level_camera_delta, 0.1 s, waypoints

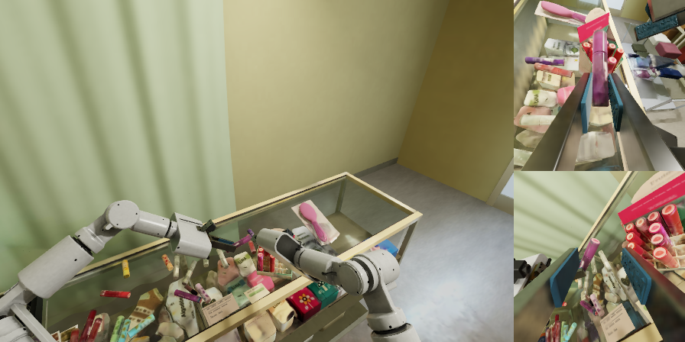R 17 536 504, -48 50 72, 70 71 -2, 44. L -77 568 523, 80 56 22, 40 -21 -89, 15. Base. Camera 697, 0 50 86, 100 -1 0

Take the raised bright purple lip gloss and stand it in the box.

R466494536485499536499 L506476524498509486485 B500500500
